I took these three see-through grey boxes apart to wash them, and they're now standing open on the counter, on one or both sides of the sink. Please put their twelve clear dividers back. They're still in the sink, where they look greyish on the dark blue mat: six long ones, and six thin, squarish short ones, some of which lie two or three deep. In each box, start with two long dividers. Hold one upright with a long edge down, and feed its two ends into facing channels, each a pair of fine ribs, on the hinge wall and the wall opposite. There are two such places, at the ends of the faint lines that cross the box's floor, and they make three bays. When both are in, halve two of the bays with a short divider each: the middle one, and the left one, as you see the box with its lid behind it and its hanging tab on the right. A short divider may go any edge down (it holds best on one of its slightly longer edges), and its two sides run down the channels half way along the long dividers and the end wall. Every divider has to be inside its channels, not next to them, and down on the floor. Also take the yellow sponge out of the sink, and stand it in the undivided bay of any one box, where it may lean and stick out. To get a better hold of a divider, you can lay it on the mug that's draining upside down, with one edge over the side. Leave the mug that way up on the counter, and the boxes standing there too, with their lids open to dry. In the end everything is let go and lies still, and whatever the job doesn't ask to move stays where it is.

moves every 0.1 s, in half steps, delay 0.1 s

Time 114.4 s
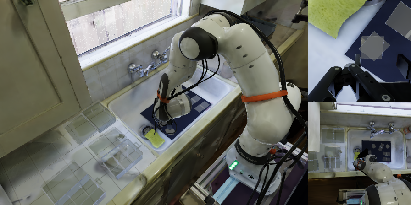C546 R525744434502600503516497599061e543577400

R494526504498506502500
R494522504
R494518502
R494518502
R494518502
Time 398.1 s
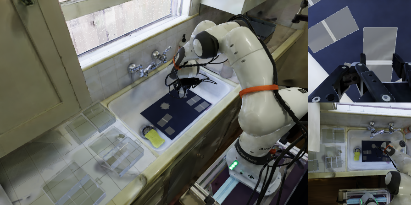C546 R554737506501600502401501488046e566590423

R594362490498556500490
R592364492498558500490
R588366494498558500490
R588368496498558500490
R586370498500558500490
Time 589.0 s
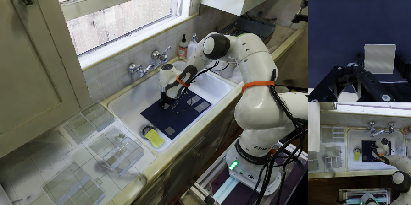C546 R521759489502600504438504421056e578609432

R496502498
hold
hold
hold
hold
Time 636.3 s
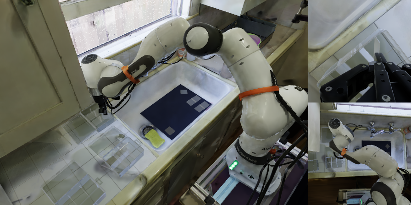C546 R435703422501600500509500400001e543588407

R496498496
R498496498
R502496500
R504496502
R506498502
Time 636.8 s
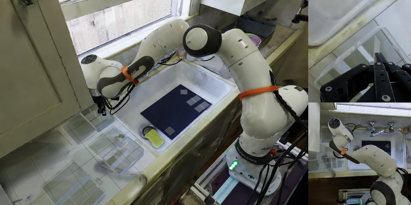C546 R434703421500600500510500400001e543589408

R506498502
R506498502
R504498500
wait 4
R508498494
R512494492
R514484490
R514474490
R514460494
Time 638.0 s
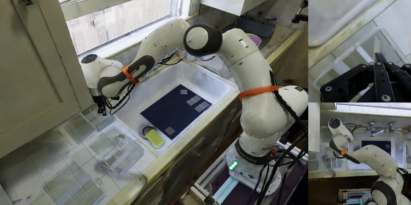C546 R434702421500600499510499401001e543589408

R514450496
R516446498
R516444496
R514456492500514498499
R512468488500528498499
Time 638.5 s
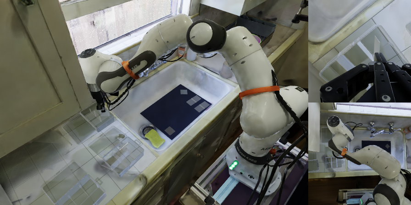C546 R433694421500600500510500401001e545586408

R508480484500544498499
R506490482500552496499
R502494482500558496499
R500496484502560496499
R496494488502562498499
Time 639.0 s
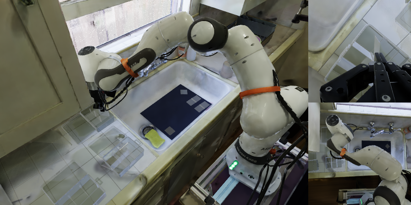C546 R433692419501600498484498401001e545584406

R492492490502564498499
R488490492504564500499
R486490494504564500499
R484492492504562500499
R482492492504562502499
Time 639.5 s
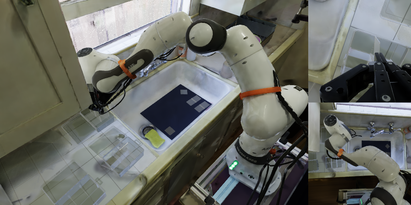C546 R433692416502600498450499413001e543583404

R484496496502552502499
R486498498502540502499
R490502502502526502499
R490504502502518502499
R490502502502514504499
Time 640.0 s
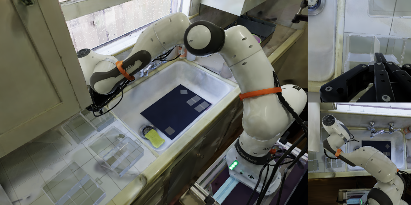C546 R432693416502600499434501424001e541583402

R490500500502510504499
R490498500502510504499
R492498498502508502499
R492498498502508502499
R494498498502506502499
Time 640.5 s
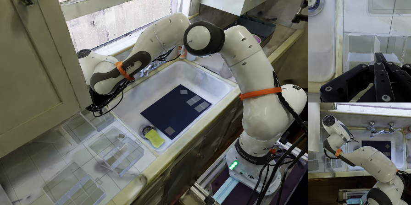C546 R431694416502600499432500426001e541583402

R496496500
R498496502
R502496502
hold
hold
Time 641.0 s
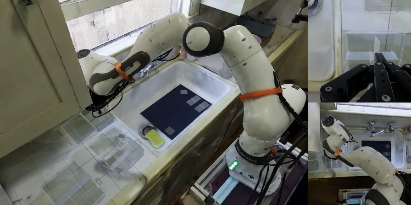C546 R430693416501600500431500428001e540582401

R504504498
R504504498
R502504498
R502504496
R502504498
R502502498
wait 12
R498502500
R498504500
R498504502
R498504502
R498504502
R498504500
R498504500
R498504500
R498504500
hold
hold
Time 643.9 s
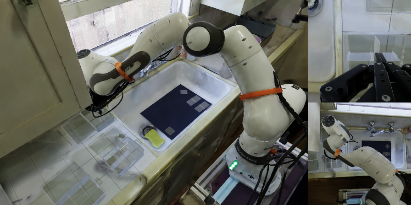C546 R431693416501600499431500428001e540582401

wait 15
R500502500
R500504500
hold
hold
hold
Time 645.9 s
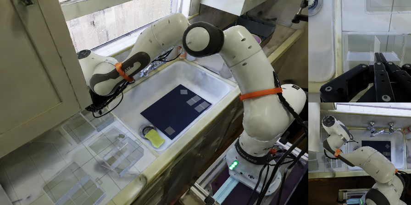C546 R431694416501600499431500427001e540583401

hold
hold
R500502500
R500504500
R500504500
R498502500
R498502500
hold
hold
hold
R498500498
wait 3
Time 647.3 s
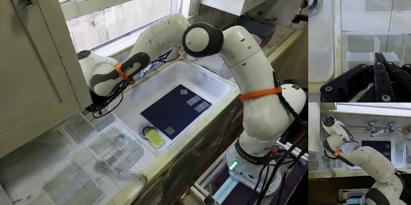C546 R430694416501600499431500427001e540583401

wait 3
R502502502
R504504502
R504504504
R504502502
R502502502
hold
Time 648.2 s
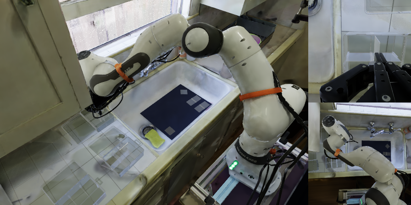C546 R430695416501600499431500427001e540583401

hold
hold
R502504500
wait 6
R502502498
R502504498
hold
hold
hold
hold
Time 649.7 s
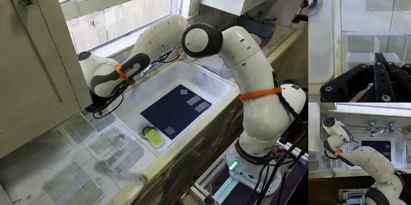C546 R431696416501600499431500427001e540584401

hold
R500502500
R500504500
R500506500
R500506500
R500508498
R500508498
R500506500
R500504500
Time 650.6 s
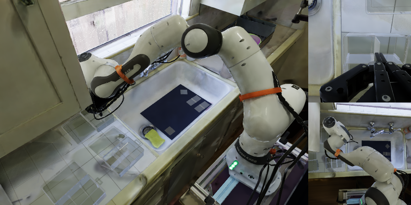C546 R431697416501600500432500427001e540584401

hold
hold
hold
R498502500
hold
hold
hold
hold
hold
hold
R498502500
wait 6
